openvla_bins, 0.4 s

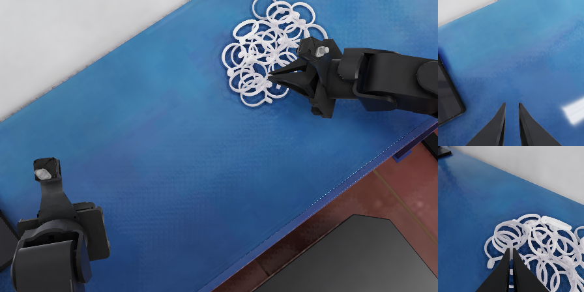R 89 -106 897, -85 -9 52, 25 -94 25, 3. L -196 92 793, -8 -25 96, 99 -16 4, 15. Base. Camera 885, 0 -26 -97

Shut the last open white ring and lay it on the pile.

128 128 128 128 128 128 49 128 128 128 128 128 128 37 128 128 128
